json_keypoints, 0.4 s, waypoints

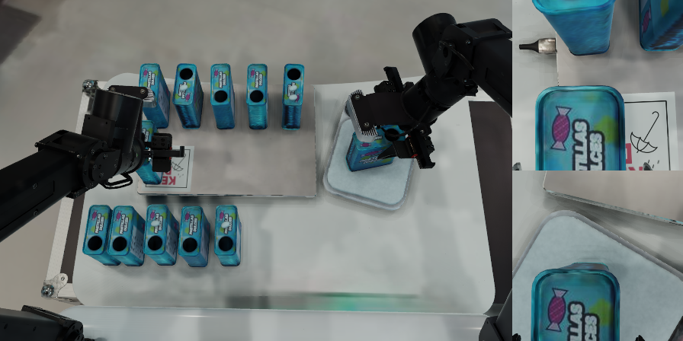R 345 -163 118, -11 41 -91, 97 23 -1, 55. L 328 232 106, 46 0 -89, -3 -100 -1, 57. Camera 0 1 872, 36 5 -93, 3 -100 -4
{"right": {"points": [357.2, -211.3, 227.3, 308.0, -171.2, 118.8, 381.1, -153.8, 118.0]}, "left": {"points": [273.4, 232.5, 213.0, 327.2, 193.9, 105.8, 329.3, 270.4, 106.7]}}

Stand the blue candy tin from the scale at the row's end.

{"right": {"points": [357.3, -210.4, 226.2, 308.0, -170.3, 117.6, 381.4, -153.0, 116.9]}, "left": {"points": [275.1, 231.9, 213.3, 329.1, 191.8, 106.8, 332.1, 268.6, 107.1]}}
